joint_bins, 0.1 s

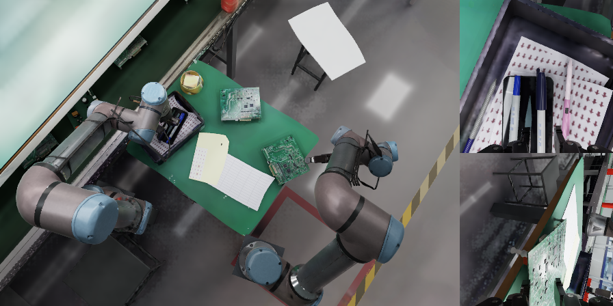R joints -105 -124 -101 -96 136 -70, 435 -375 45, -32 84 -43, -33 33 88, 28. L joints -87 -87 -132 -51 93 9, 386 211 74, 0 4 -100, 9 99 4, 28. Camera 65 -165 1467, 20 7 -98, 34 -94 1

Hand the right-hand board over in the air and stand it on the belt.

128 128 128 129 128 128 78 128 128 128 128 128 128 81
